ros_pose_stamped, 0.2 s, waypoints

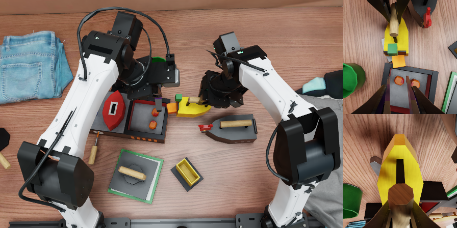R 358 -68 99, -4 44 -90, -100 0 5, 17. L 345 58 205, 2 -47 -88, -100 1 -3, 26. Camera 25 31 893, 34 -1 -94, -3 -100 0
right_pose: {position: {x: 0.3583, y: -0.0678, z: 0.0992}, orientation: {x: -0.684, y: 0.693, z: 0.176, w: 0.143}}
right_gripper: {position: 0.0174}
left_pose: {position: {x: 0.3451, y: 0.0582, z: 0.2046}, orientation: {x: 0.678, y: -0.693, z: 0.182, w: 0.164}}
left_gripper: {position: 0.0263}

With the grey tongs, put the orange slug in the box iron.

right_pose: {position: {x: 0.3596, y: -0.0688, z: 0.1098}, orientation: {x: -0.685, y: 0.656, z: 0.234, w: 0.211}}
right_gripper: {position: 0.0000}
left_pose: {position: {x: 0.3434, y: 0.0608, z: 0.2096}, orientation: {x: 0.683, y: -0.686, z: 0.187, w: 0.170}}
left_gripper: {position: 0.0254}
